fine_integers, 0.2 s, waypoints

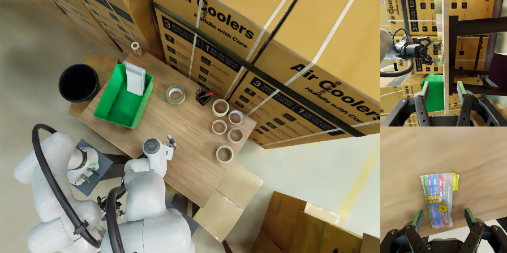R 258 -34 21, -10 3 -99, -32 -95 1, 85. L 21 18 7, 99 -10 -1, -1 0 -100, 60. Camera 329 -215 1201, 15 10 -98, 57 -82 0
25812,-3435,2068,-30876,5040,1678,8541,2063,1788,711,-11616,12920,-12811,6049

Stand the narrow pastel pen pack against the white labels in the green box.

26225,-2554,826,-30773,5025,1653,8560,2072,1775,723,-11624,12899,-12833,6004
